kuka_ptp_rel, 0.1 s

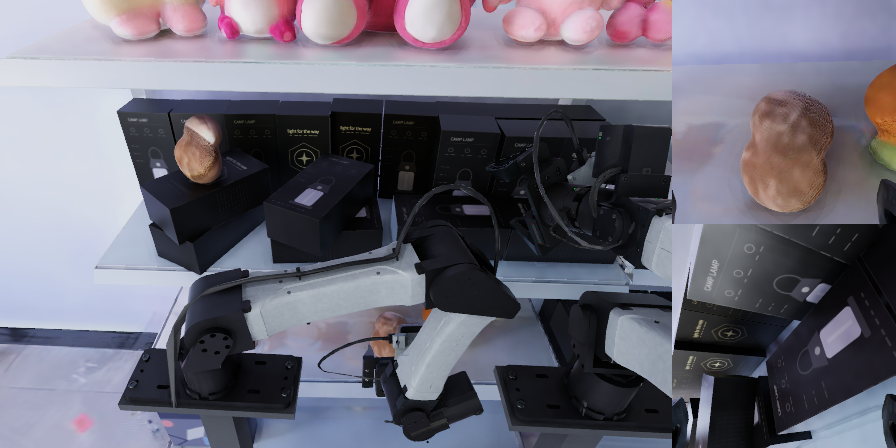R joints -2 28 11 -8 -25 57, 245 -163 148, 83 41 -38, -16 -49 -86, 97. L joints -76 174 64 41 -73 -66, 230 -25 -205, 95 13 -27, 13 -99 -2, 98. Camera -315 60 499, 80 4 -59, 6 -100 0

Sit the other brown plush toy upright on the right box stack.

R: PTP_REL {A1 -2.61, A2 -0.67, A3 0.20, A4 -1.27, A5 -1.99, A6 -1.13}
R: GRIP(98.2)
L: PTP_REL {A1 0.38, A2 0.83, A3 1.29, A4 -0.04, A5 -0.29, A6 0.08}
L: GRIP(98.1)
